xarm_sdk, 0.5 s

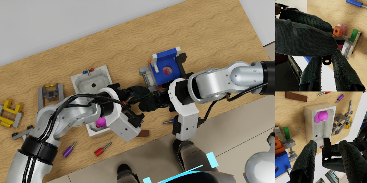R 231 -12 211, 20 61 -77, -1 79 62, 32. L 261 -5 210, 7 -80 -60, -3 60 -80, 12. Camera 85 78 951, 24 -10 -97, -38 -92 0
right.set_servo_cartesian([230.8, -11.8, 210.8, 141.1, 9.1, 173.3])
right.set_gripper_position(365)
left.set_servo_cartesian([261.4, -5.0, 209.6, -126.6, 0.8, -175.7])
left.set_gripper_position(139)

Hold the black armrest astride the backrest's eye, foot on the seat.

right.set_servo_cartesian([232.9, -6.0, 200.8, 141.6, 9.8, 173.5])
right.set_gripper_position(366)
left.set_servo_cartesian([260.7, -5.3, 210.4, -126.6, 0.8, -175.9])
left.set_gripper_position(0)
